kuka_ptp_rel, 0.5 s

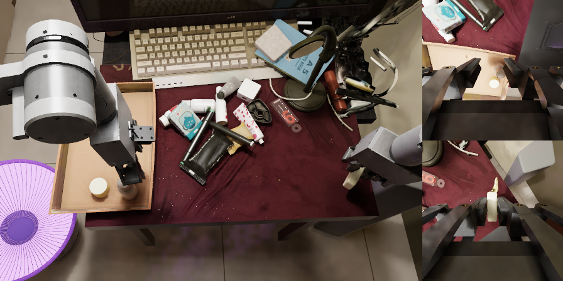R joints 119 -96 -91 -92 -9 111 55, 406 -274 89, 19 -15 -97, -60 -80 0, 17. L joints 32 75 -22 -86 -60 87 2, 426 168 123, 1 -7 -100, -99 -12 0, 42. Camera 193 61 756, 40 -5 -92, -5 -100 4

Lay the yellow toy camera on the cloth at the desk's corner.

R: GRIP(10.4)
L: PTP_REL {A1 1.35, A2 8.50, A3 -7.50, A4 24.48, A5 6.83, A6 -20.34, A7 -2.16}
L: GRIP(43.0)
